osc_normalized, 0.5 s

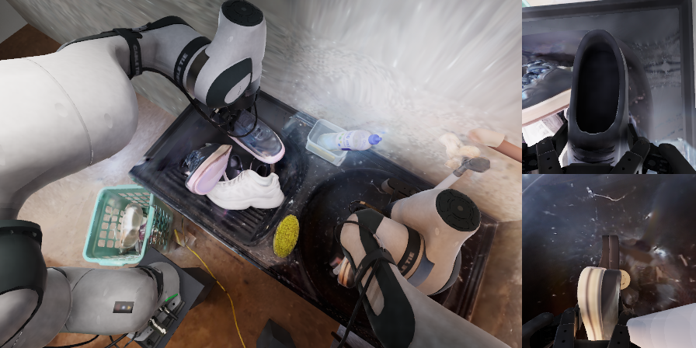R 491 -212 854, 8 0 -100, -1 -100 0, 43. L 540 275 951, 1 12 -99, 100 -10 0, 77. Camera 229 6 1572, 30 18 -94, 54 -84 1

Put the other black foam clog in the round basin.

[0.045, -0.263, -0.368, 0.002, 0.059, 0.003, 0.94, 0.045, -0.058, -0.336, 0.000, 0.000, 0.000, 0.17]
